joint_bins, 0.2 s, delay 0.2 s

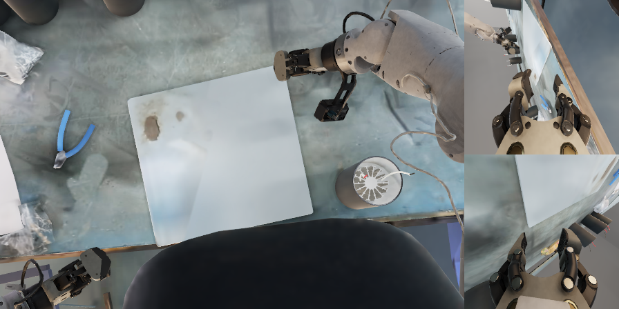R joints -170 78 100 -56 -90 31 -29, 512 -133 62, 14 62 -78, -14 79 60, 64. L joints 83 -8 -10 -98 143 49 8, 148 269 72, 41 -81 -41, -28 31 -91, 40. Camera 193 12 1015, 15 -1 -99, -9 -100 0

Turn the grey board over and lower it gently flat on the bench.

123 129 129 134 129 128 127 132 128 126 127 131 140 131 124 83
